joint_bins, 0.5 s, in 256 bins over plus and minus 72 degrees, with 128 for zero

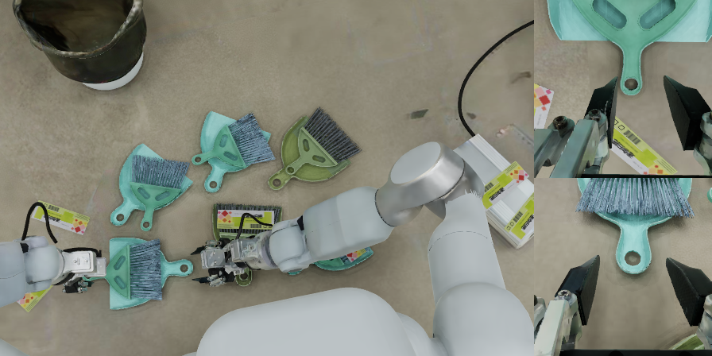R joints -9 76 -99 74 54 2 6, 275 149 69, 11 72 -68, 99 -12 3, 55. L joints -22 -39 126 -85 -30 6 13, 305 382 78, 3 -10 -99, -99 14 -4, 35. Camera 88 22 1473, 25 -5 -97, -20 -98 0

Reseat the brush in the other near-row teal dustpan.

121 136 129 111 129 133 123 141 141 120 123 143 124 122 126 92
